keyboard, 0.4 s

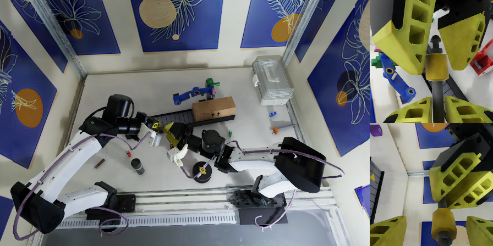R -85 707 403, -89 1 46, 1 -100 5, 54. L -123 696 417, 70 64 32, -33 69 -64, 10. Camera 941, -3 85 53, 100 3 0

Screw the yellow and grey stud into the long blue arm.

R> a1 s1 L> f1 x10
